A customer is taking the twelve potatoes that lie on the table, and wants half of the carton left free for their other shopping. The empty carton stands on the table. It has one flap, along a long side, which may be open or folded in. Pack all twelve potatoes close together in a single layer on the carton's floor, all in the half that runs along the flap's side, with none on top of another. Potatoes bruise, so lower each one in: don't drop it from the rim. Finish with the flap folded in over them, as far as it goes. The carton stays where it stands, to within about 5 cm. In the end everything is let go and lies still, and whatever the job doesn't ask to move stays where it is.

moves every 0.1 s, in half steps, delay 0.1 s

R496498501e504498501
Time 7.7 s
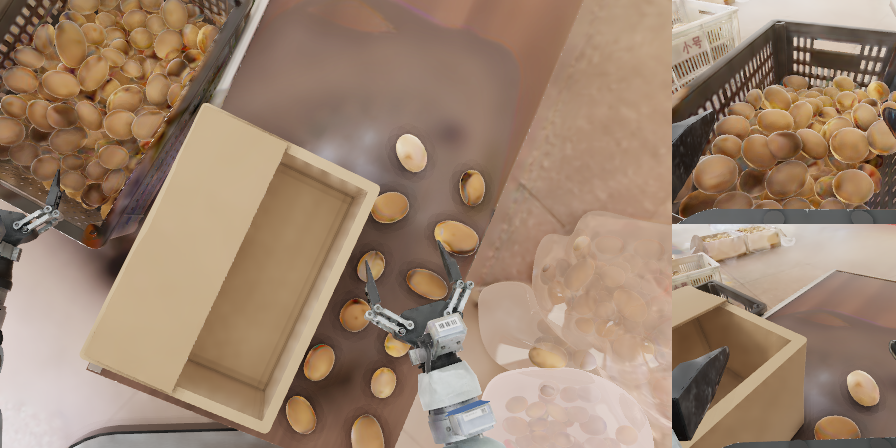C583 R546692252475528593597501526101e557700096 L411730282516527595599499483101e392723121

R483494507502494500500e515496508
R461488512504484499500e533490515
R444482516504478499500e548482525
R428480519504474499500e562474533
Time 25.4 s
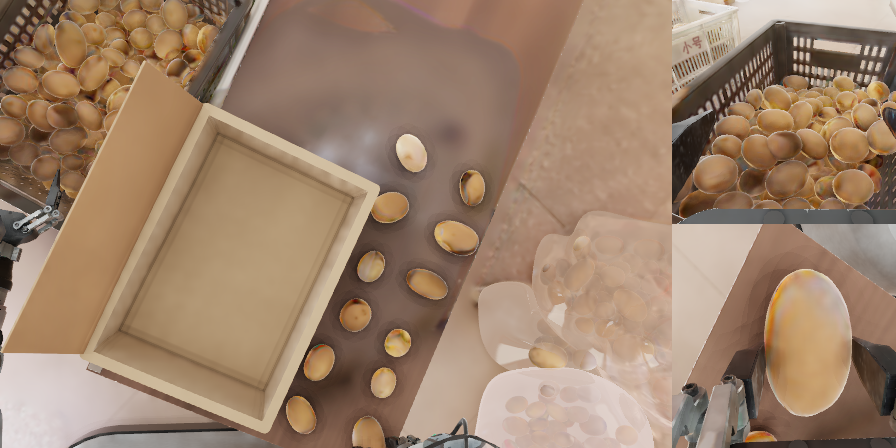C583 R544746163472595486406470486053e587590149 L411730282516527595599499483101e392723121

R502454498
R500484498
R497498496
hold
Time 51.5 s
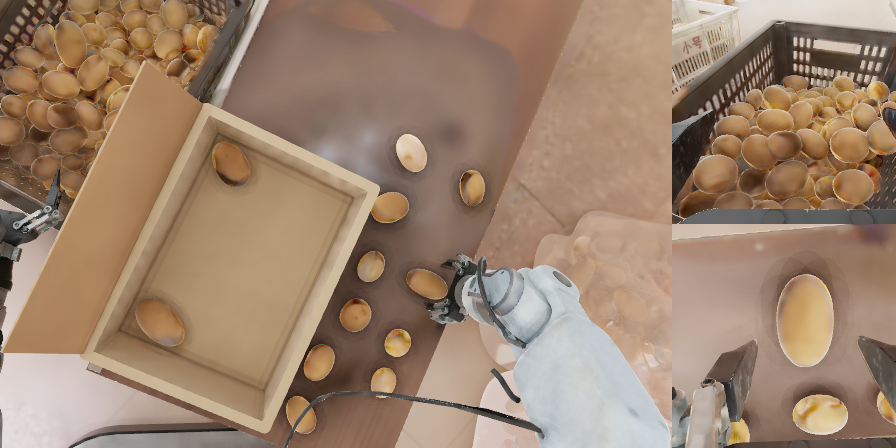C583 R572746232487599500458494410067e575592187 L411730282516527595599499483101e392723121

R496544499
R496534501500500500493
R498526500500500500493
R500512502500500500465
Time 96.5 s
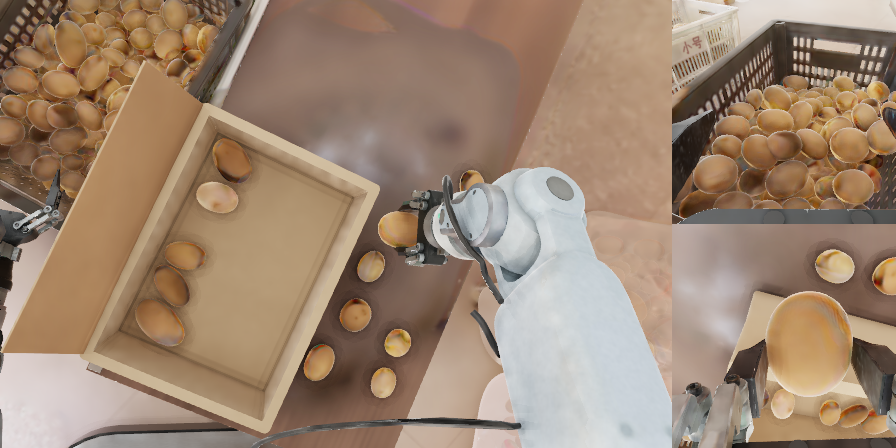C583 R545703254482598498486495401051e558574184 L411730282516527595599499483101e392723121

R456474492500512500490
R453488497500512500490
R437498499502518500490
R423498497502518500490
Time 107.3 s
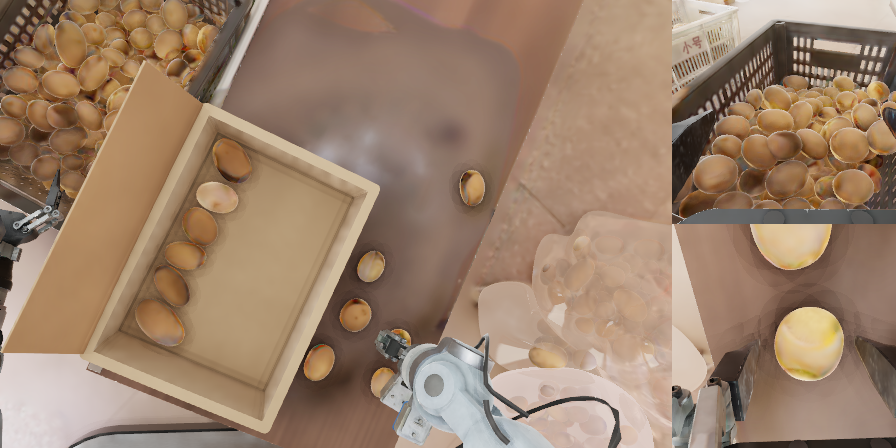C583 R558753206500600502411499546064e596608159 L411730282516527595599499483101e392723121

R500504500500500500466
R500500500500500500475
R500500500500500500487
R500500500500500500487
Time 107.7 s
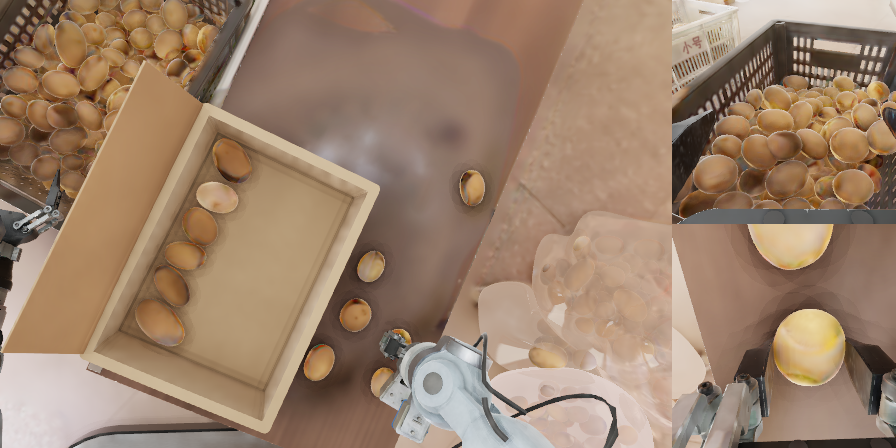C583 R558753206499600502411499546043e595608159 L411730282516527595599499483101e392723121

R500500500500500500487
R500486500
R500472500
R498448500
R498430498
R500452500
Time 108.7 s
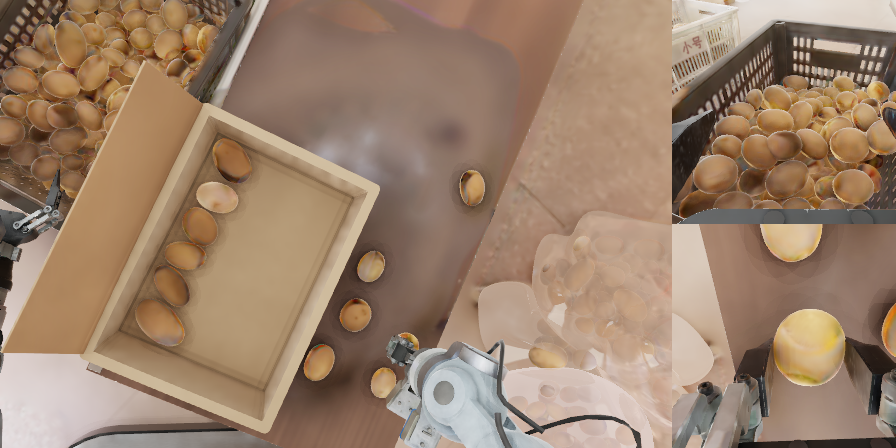C583 R558742206500600502411499546043e590596156 L411730282516527595599499483101e392723121

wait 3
R496478501500492500490
R494458501500484500490
R485434506502476500490
R473424506504470499490
R451414509504464497490
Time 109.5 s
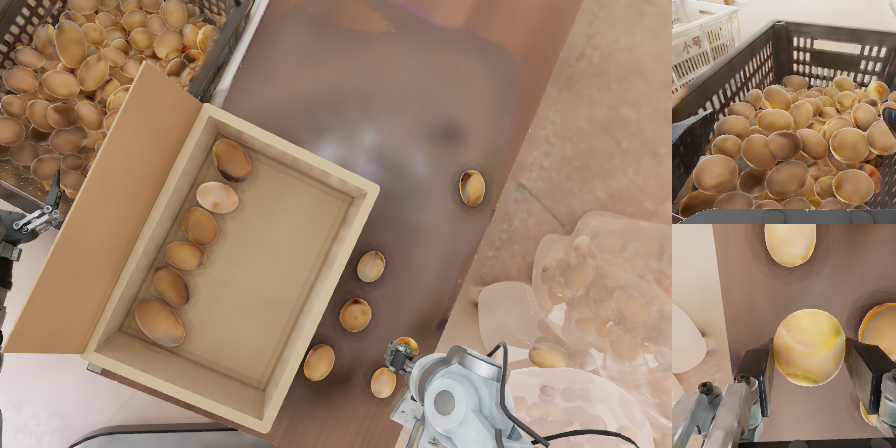C583 R555731206499600502405498531043e586588152 L411730282516527595599499483101e392723121

R433412512504460497490
R421414516506458499490
R418420516506458499490e444442492
R411426515504458499490e438440505
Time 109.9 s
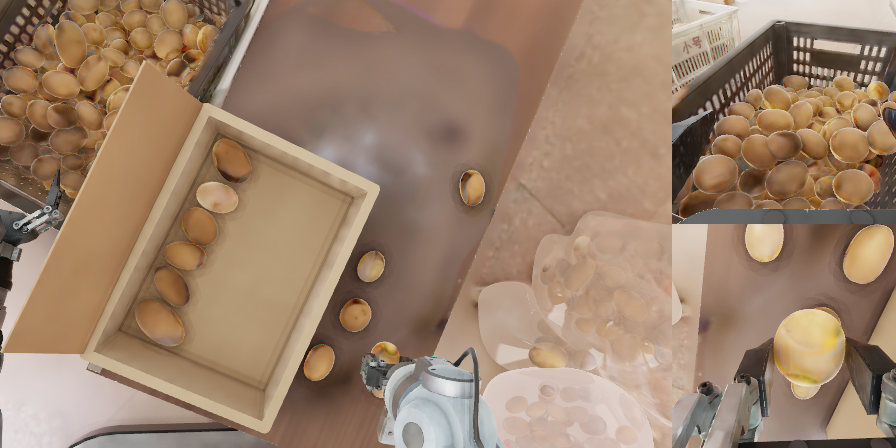C583 R540714208498600504400498504043e578579149 L411730282516527595599499483101e392723121

R413432513504458497490
R419450512504464497490
R425464513502468498490e451466525
R431472510500472498490e448466528
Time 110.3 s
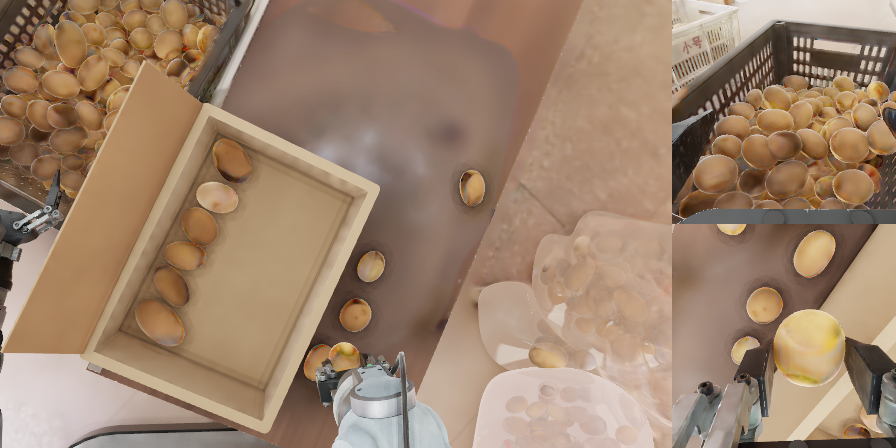C583 R524704210498600505402499479043e568570151 L411730282516527595599499483101e392723121

R431482512502472498490
R429492515502470500490
R431496512500472500490
R433510514500472498490e440480559
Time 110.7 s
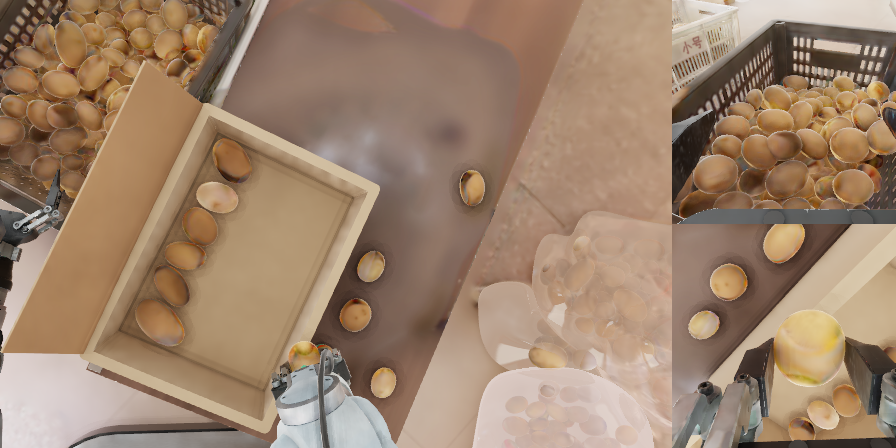C583 R511701212498600505408500460043e559566160 L411730282516527595599499483101e392723121

R433526512500470498490e432482571
R441532509500472498490
R442538507498474500490
R443546509498474500490
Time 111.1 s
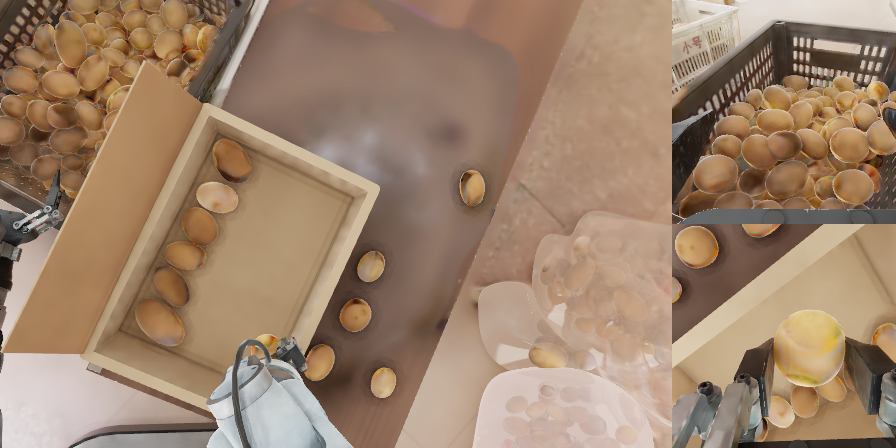C583 R499707213499600504418501443043e548565174 L411730282516527595599499483101e392723121

R442550507498472500490e440514584
R442552507498472500490e439520582
R447554508498474498490
R446558506498474500490
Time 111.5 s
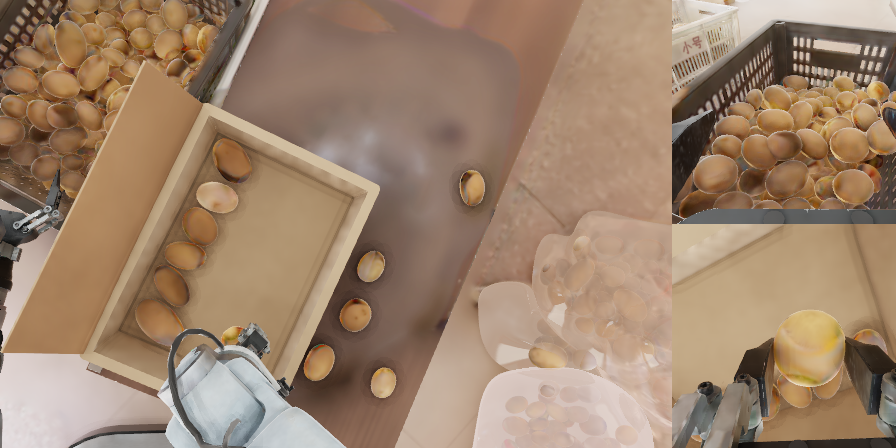C583 R488717215499600503430501429043e539568189 L411730282516527595599499483101e392723121

R464536505498482500490
R468538503498482500490e492540556
R463548510500476500490e490554568
R454560503496474503490
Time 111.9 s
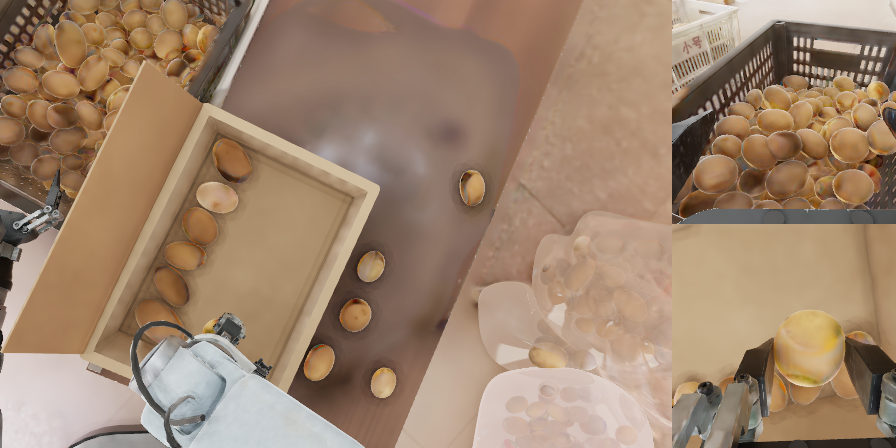C583 R482726216499600502442501419043e533576201 L411730282516527595599499483101e392723121

R460566504496476503490
R466570505498478500490
R472566504498480500490e489574560
R481544505498486500490e510562543
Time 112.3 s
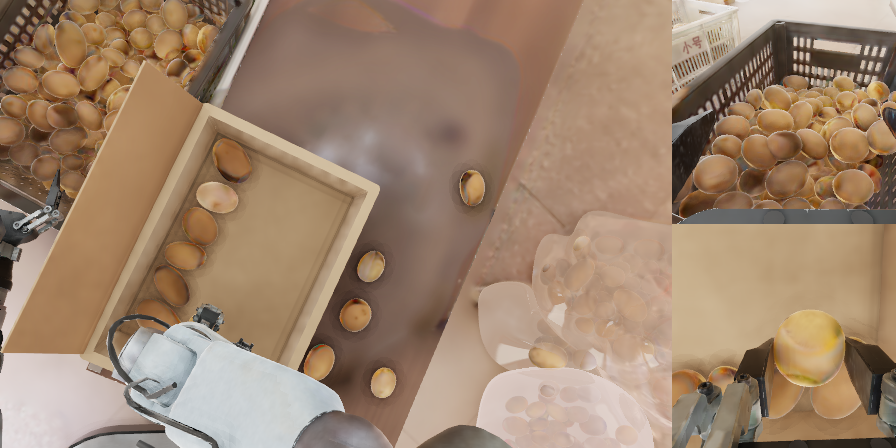C583 R476739217499600501456500410043e528587213 L411730282516527595599499483101e392723121

R486536502
R486534504
R491534505
R495528505e513540520
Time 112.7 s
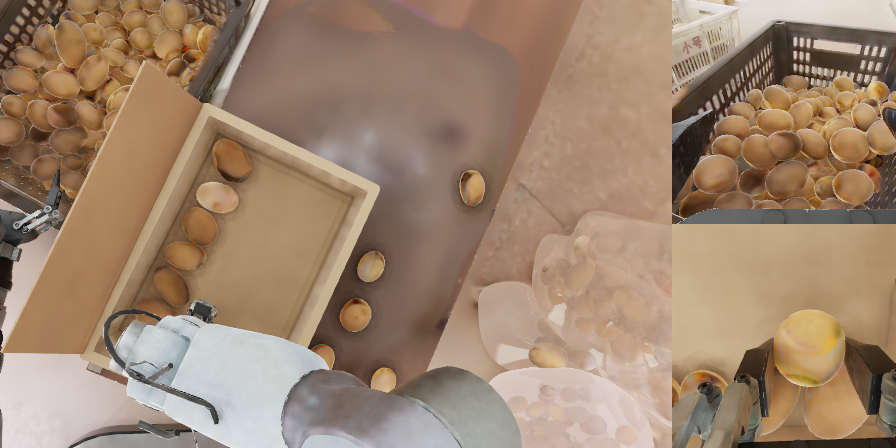C583 R473745217498600499458499409043e529596219 L411730282516527595599499483101e392723121

R495522505e519540517
R492514501
R492512503
R495512505
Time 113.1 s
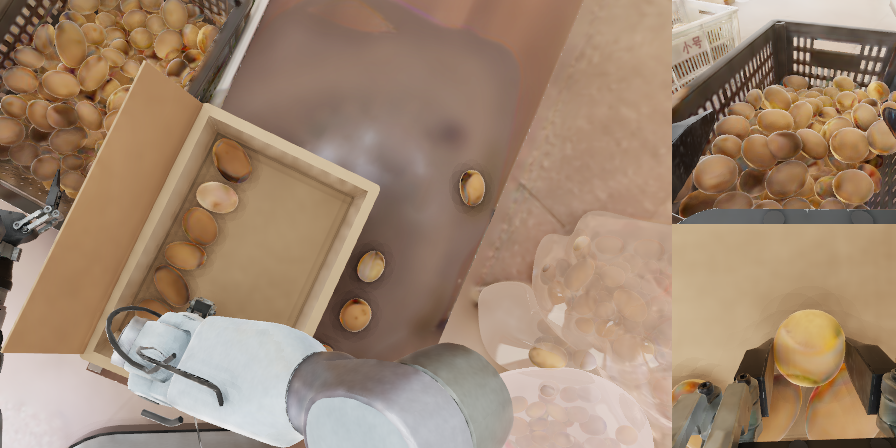C583 R473749217498600499458499409043e530602222 L411730282516527595599499483101e392723121

R495514505e509524509
R495516505e512526510
R494510503
R496504503500500502514
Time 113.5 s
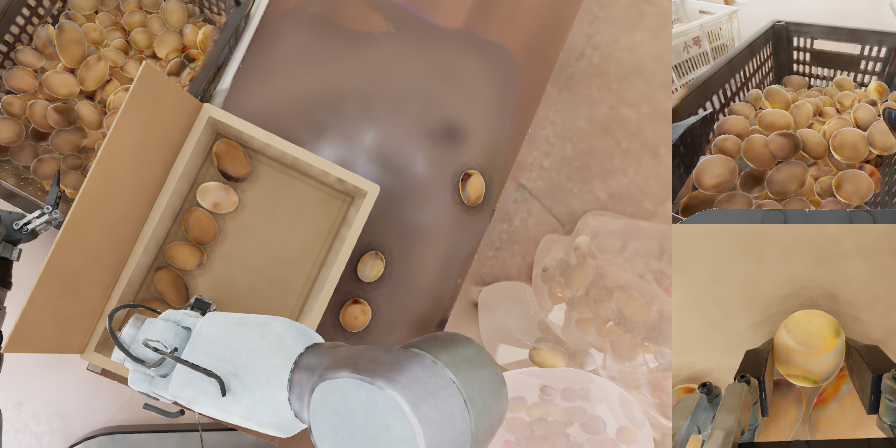C583 R473751218498600499458499409043e531605223 L411730282516527595599499483101e392723121

R497502505500500502509
R498502500500500502507
hold
hold
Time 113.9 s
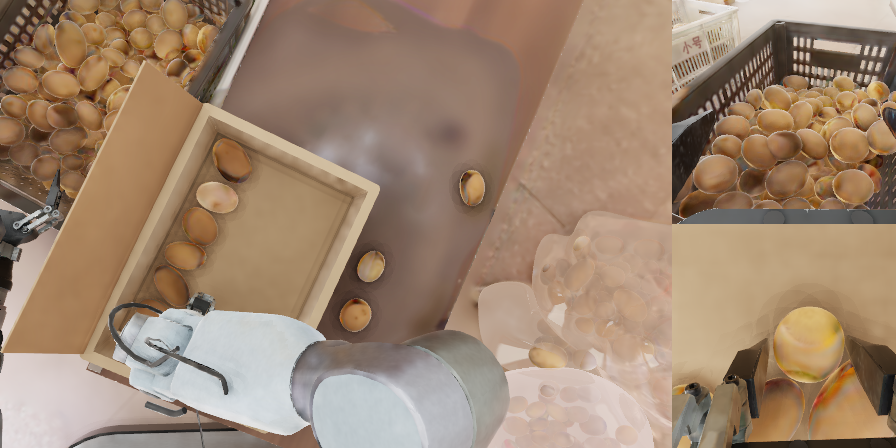C583 R472751218498600499458499409051e531605223 L411730282516527595599499483101e392723121

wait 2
R500486500
R500472500
R500444500500504498500
R500424500500510498500
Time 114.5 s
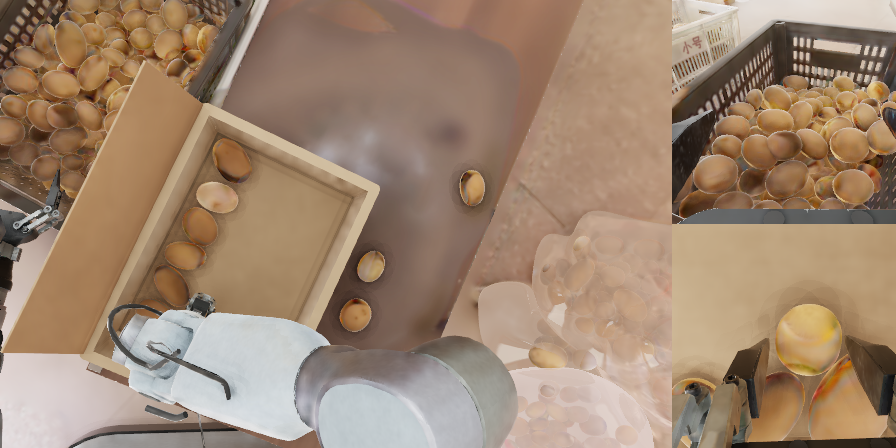C583 R473747217498600499457498410051e533600220 L411730282516527595599499483101e392723121

R512404500500524498500
R528394496499534496500
R545398493501536494500e524402416
R555404490503536493500e523404408
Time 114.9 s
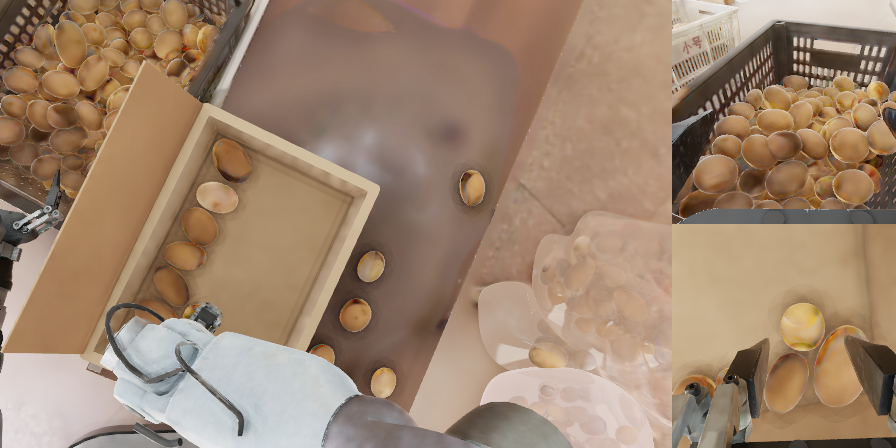C583 R477727216500600497438498422051e538586208 L411730282516527595599499483101e392723121

R568414484503538491500
R574420479503538491500
R579430474503538491500
R583436473503538491500
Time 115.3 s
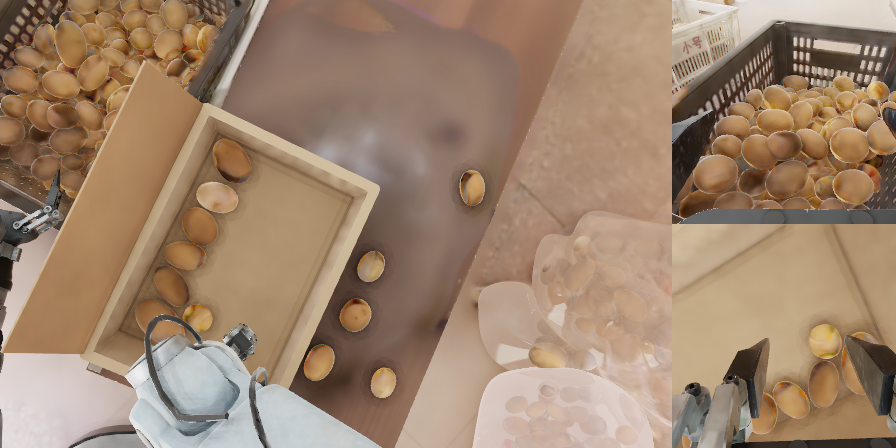C583 R491712211505600497419503442051e544571189 L411730282516527595599499483101e392723121

R577452474501534494500
R571466477501530494500
R567474476499526494500
R567482476499526496508
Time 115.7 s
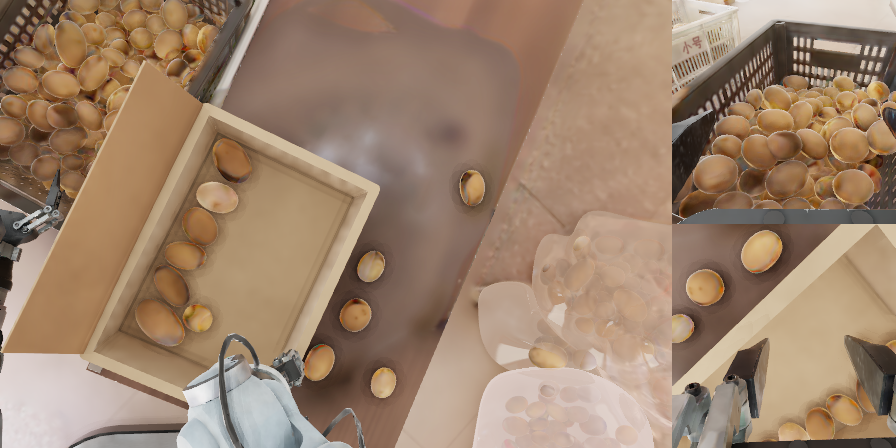C583 R506704206509600496408507461051e551565172 L411730282516527595599499483101e392723121

R569492478499526496508
R571498475497528496506
R569510476497528496505
R567522478495528495500
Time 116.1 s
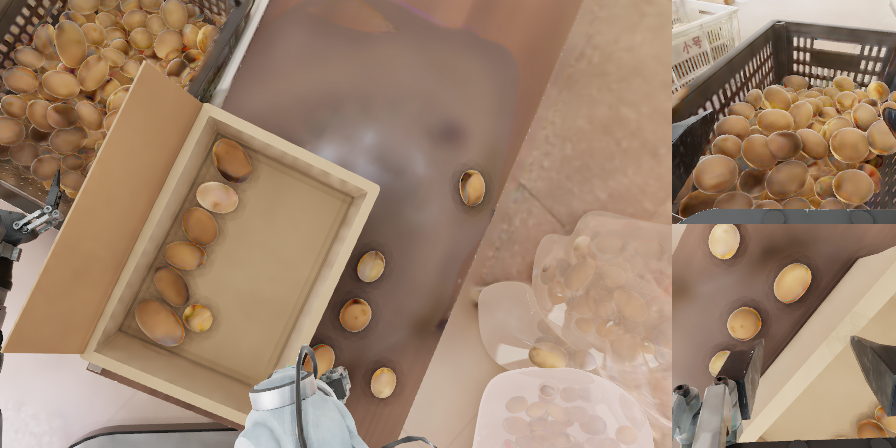C583 R519704202510599493403509479060e557565163 L411730282516527595599499483101e392723121

R567530478495526495500
R562538481495526497500e529520508
R556546480495526497500
R552552480495526495500
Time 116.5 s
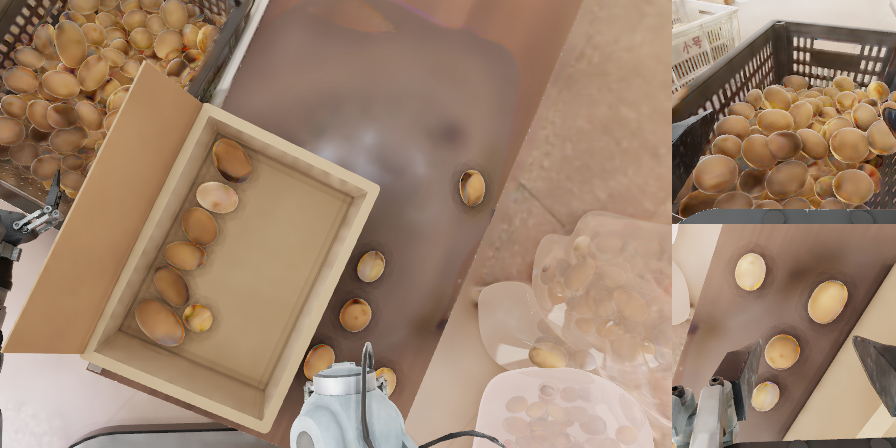C583 R532711199512599489401512497062e561568163 L411730282516527595599499483101e392723121

R536536485497516496500
R532538485499516496500
R536548483499522494500
R542558471497524492500
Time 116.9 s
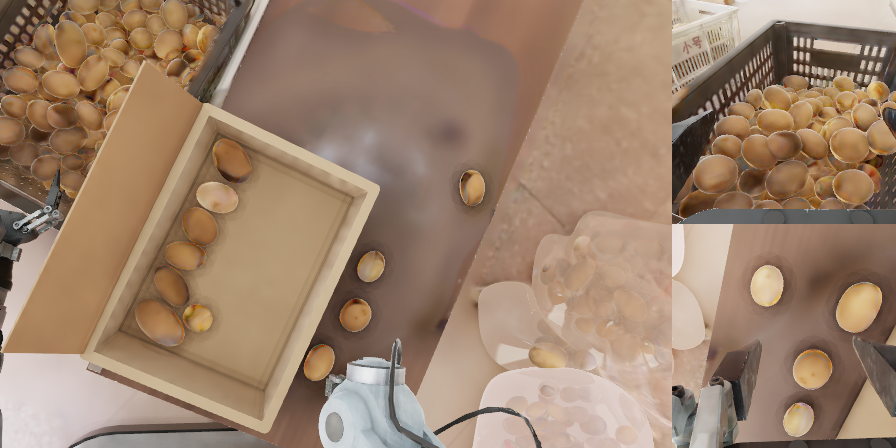C583 R539720196514598487402515511062e565571168 L411730282516527595599499483101e392723121

R531542479499516496500
R525544480501516496500
R523550480503518493500
R522550474501518494500
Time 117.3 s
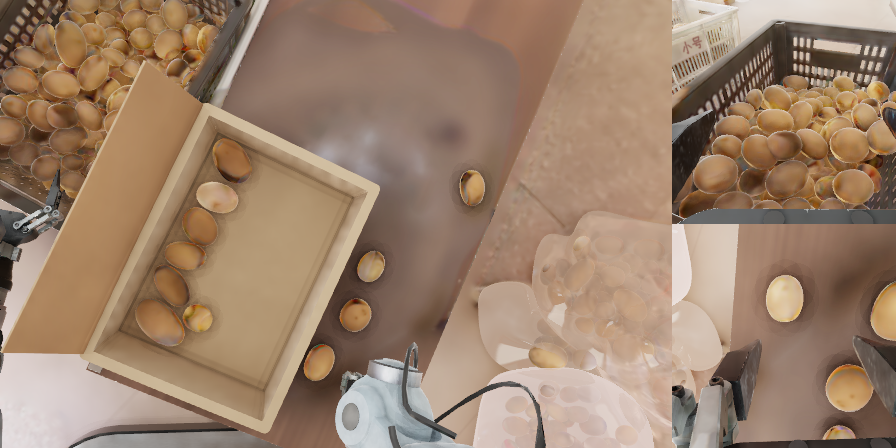C583 R546729194516598487405519524062e568576174 L411730282516527595599499483101e392723121

R519542479501514496500
R514530486502510498500
R506524489502508498500
R505522493502506498500
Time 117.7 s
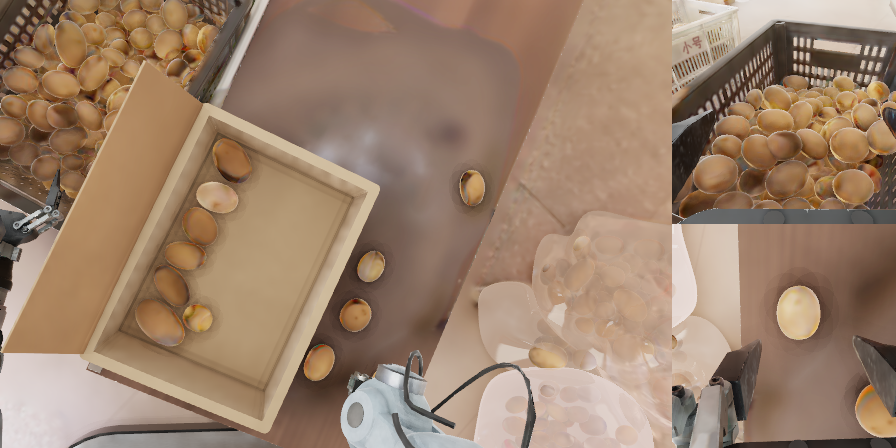C583 R549736191518598487408521532062e570581179 L411730282516527595599499483101e392723121

R503520493502504498500
R503516495502504498500
R501514496502504500500
R502514498502504500500
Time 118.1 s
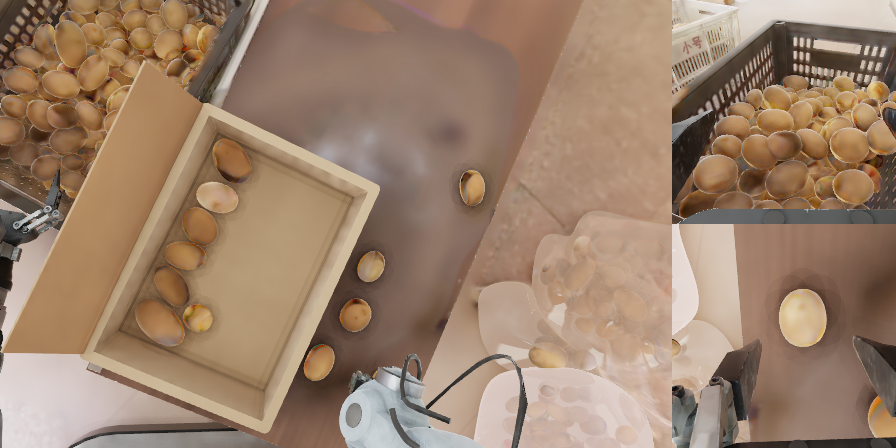C583 R550739190519597488409522535062e571584182 L411730282516527595599499483101e392723121

R501516496502504500500
R502512498502504498500
R500506498
hold
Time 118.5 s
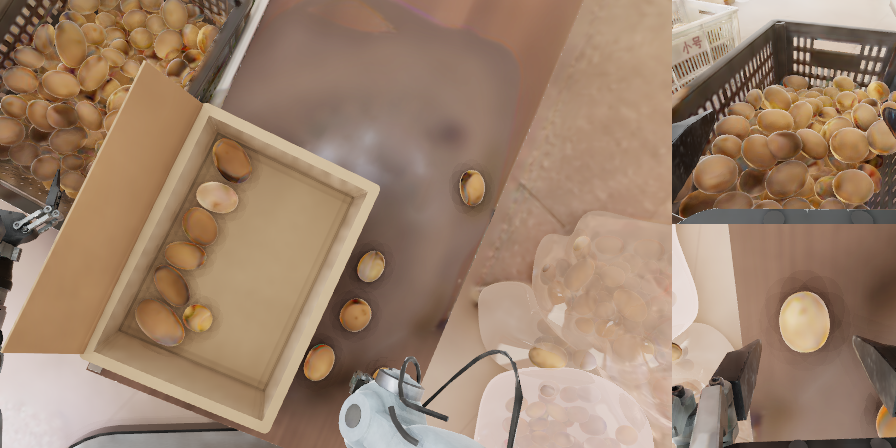C583 R550742190520597489410523537062e572586184 L411730282516527595599499483101e392723121

hold
hold
R504518499
R507536495
R509546495500502498500
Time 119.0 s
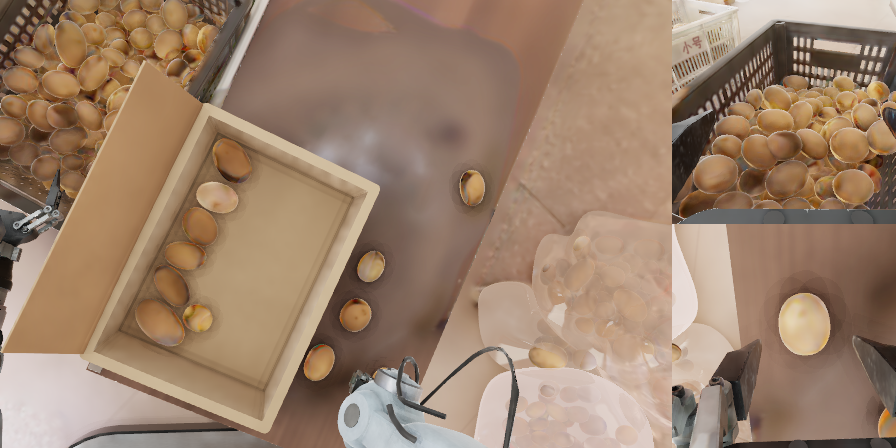C583 R551745189520597489410523537062e573589186 L411730282516527595599499483101e392723121

R509546495
R508536497500500500496
R506526497
R502512502500500500466
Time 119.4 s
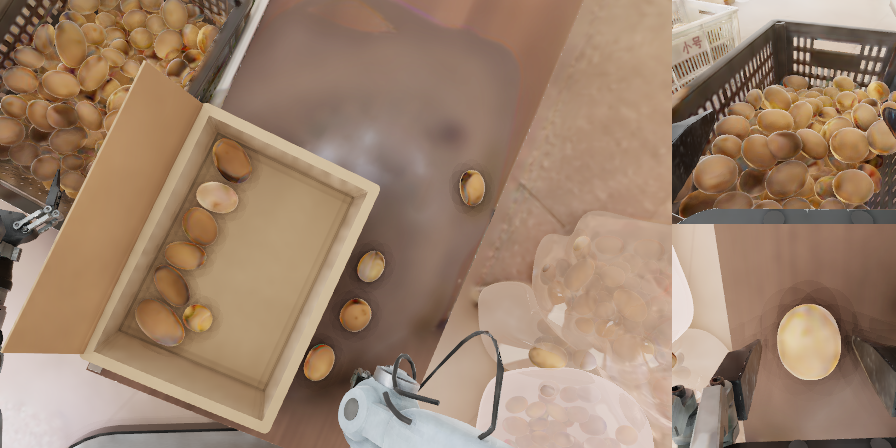C583 R552752188521597489411523538060e574595191 L411730282516527595599499483101e392723121

R500504502500500500468
R501500504500500500477
R502500502500500500488
R502500502500500500488
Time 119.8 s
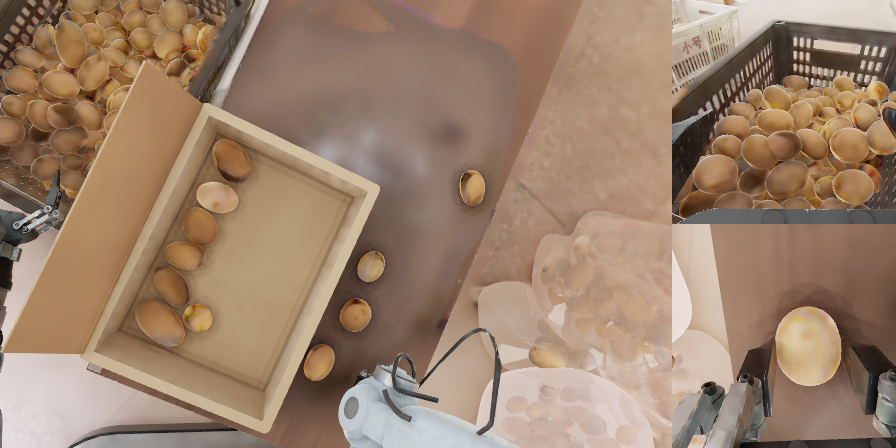C583 R552752188521597488411523538041e574595191 L411730282516527595599499483101e392723121

R500500502500500500488
R500486502
R500472500
R500448500
R500430498
R500452502
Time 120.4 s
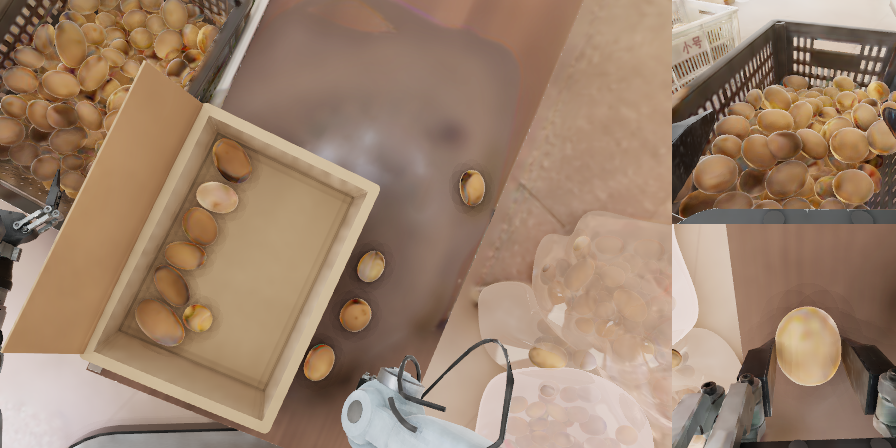C583 R552743188520597488411524538041e573590187 L411730282516527595599499483101e392723121

R500482502
hold
hold
hold
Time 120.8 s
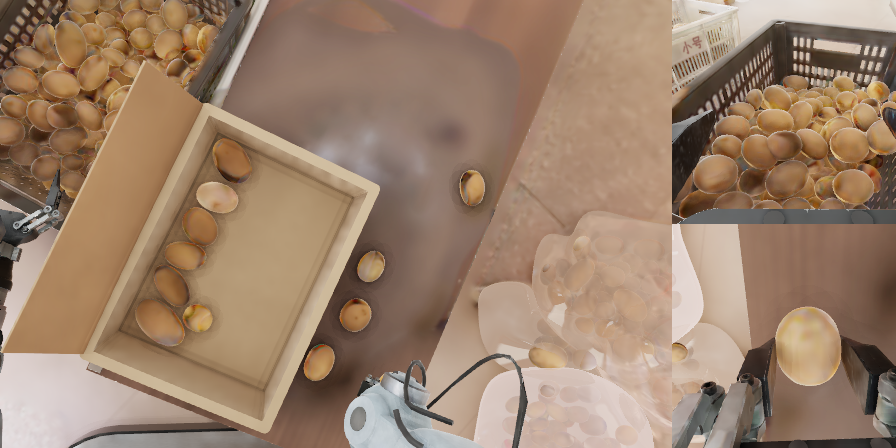C583 R552741188521597489411523538041e572584181 L411730282516527595599499483101e392723121

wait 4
R498478502498498502490
R497458505494494503490
R490436530496488503490
R483424547497484505490
R471420577501482504490
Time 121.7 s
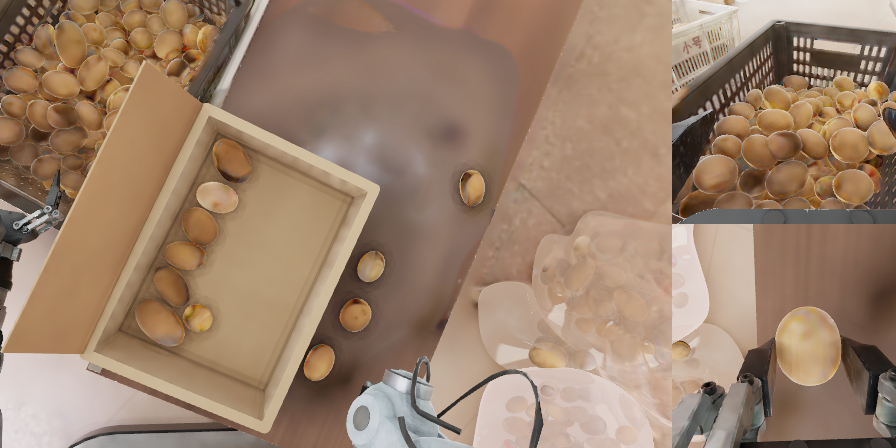C583 R550730190518597484407523530041e567577176 L411730282516527595599499483101e392723121

R463422592503482504490
R456424600505480503490
R454424600506480501490
R450426598508478501490
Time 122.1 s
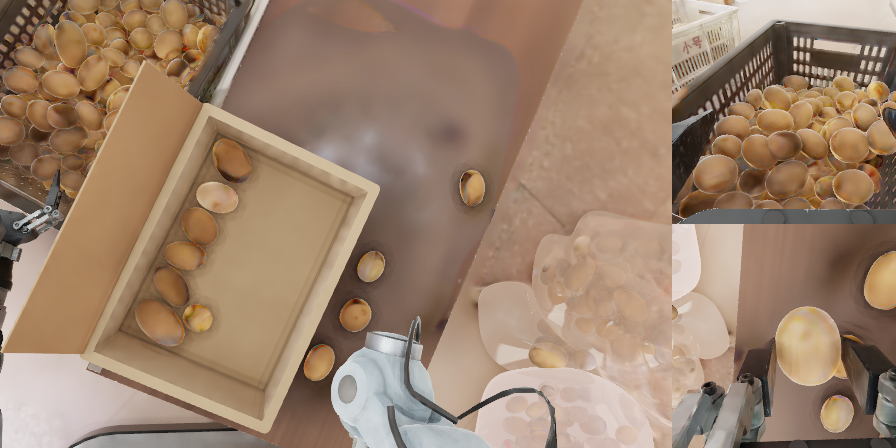C583 R542715206518597486404520518041e559569172 L411730282516527595599499483101e392723121

R448428599508478501490
R452444586508482501490
R459458577510484501490
R461468564506486499490
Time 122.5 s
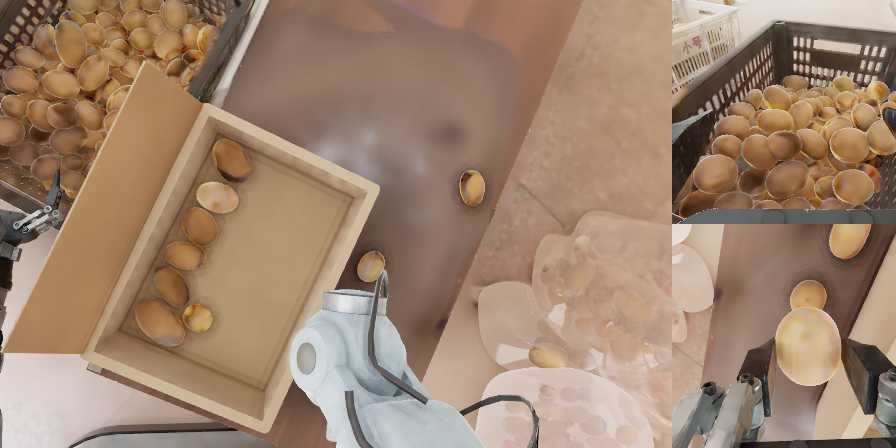C583 R533704222519598493402520506041e552566173 L411730282516527595599499483101e392723121

R471478547504490499490e498506516
R471488551506490499490e504514528
R462494556506488501490
R455494567506484499490
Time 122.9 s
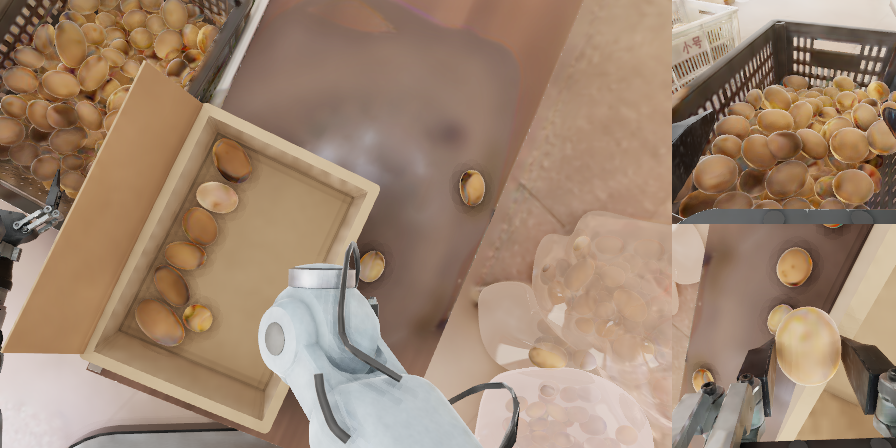C583 R527700232520598498402520499041e550567178 L411730282516527595599499483101e392723121

R469496549504490499490
R471510549504490499490
R468524555506486499490e497528551
R459530563506486499490e495534561
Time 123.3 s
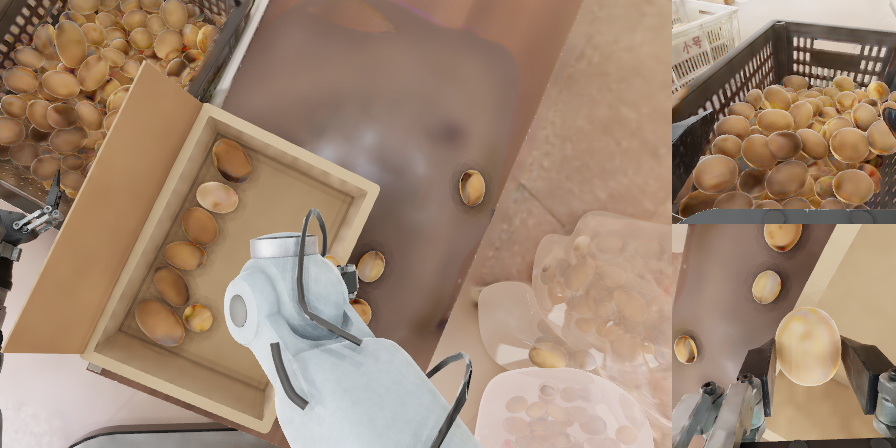C583 R521702242522598503403522491041e546569185 L411730282516527595599499483101e392723121

R470522543504490501490
R474526542506490499490
R471538549506490499490
R466548554506488499490
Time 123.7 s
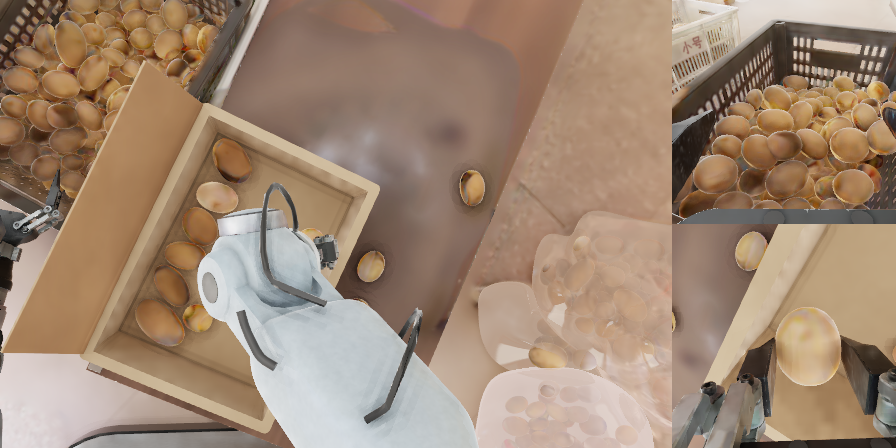C583 R515708251523597508404524484041e544575195 L411730282516527595599499483101e392723121

R476534540504492499490
R475534538504492499490
R473540549506488497490e491544550
R467550551506486497490e490554556
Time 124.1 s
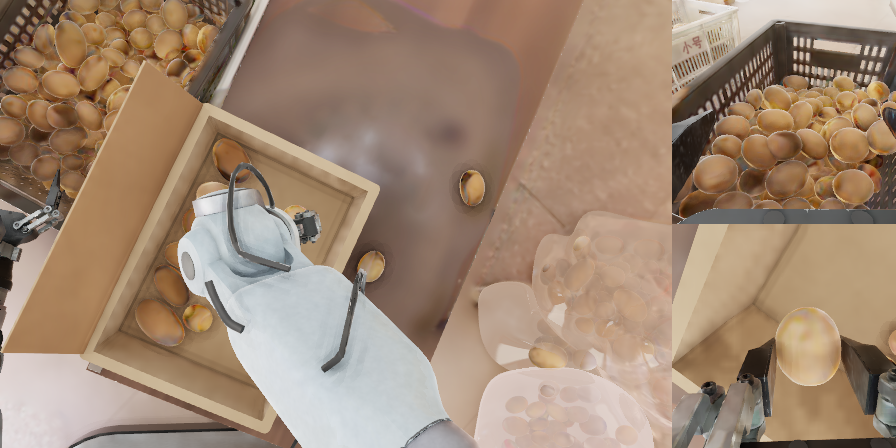C583 R511715260524596513406526478041e541581204 L411730282516527595599499483101e392723121

R475538536504492499490
R477540534504492499490
R476548542506490497490
R470558545504488497490
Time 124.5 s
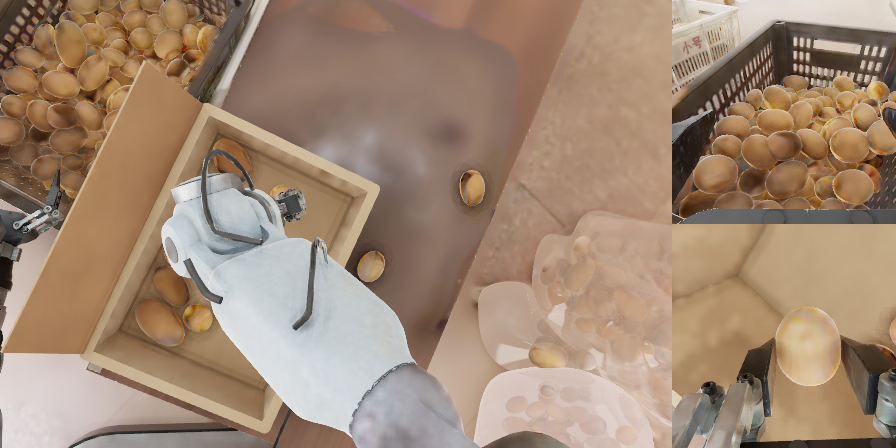C583 R507724267525595518409529472041e538589212 L411730282516527595599499483101e392723121

R478540532504492499490e499548533
R484544527504492499490e505552532
R484558527504490497490
R483566523504490497490
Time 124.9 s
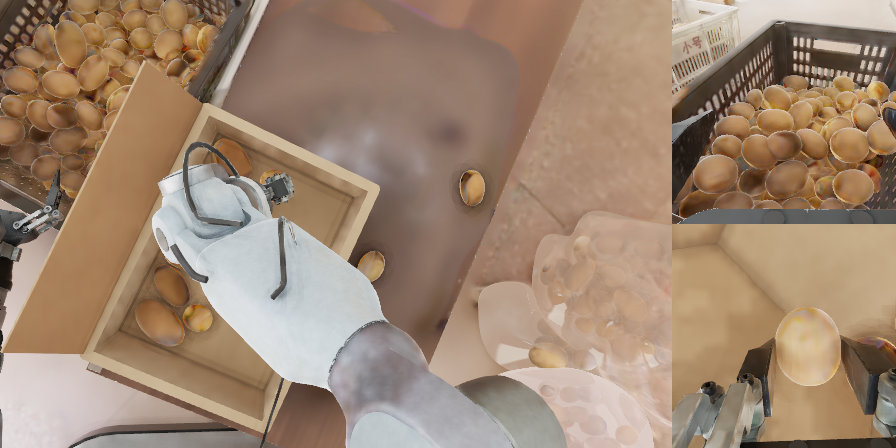C583 R504734273526594522412532466041e536598218 L411730282516527595599499483101e392723121

R487550518504492497490
R494542513e505546521
R494538513e513546518
R493536507
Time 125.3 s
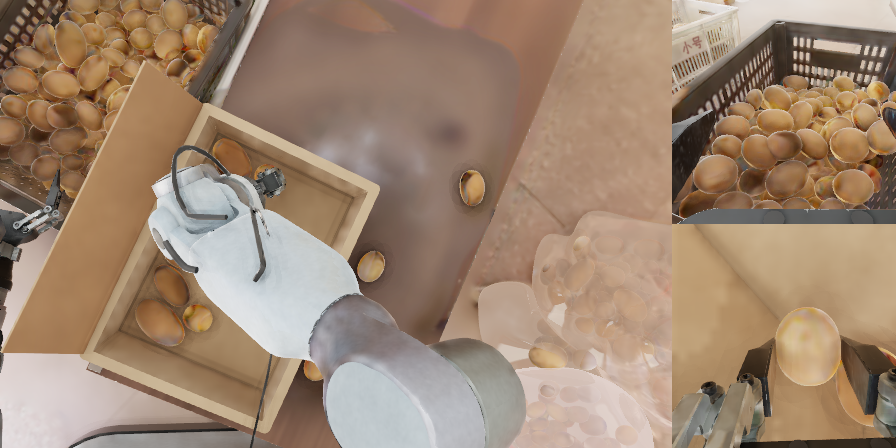C583 R502743276527593524414534463041e533606223 L411730282516527595599499483101e392723121

R493526507
R495520509
R497512507e515524506
R497512507e517524506
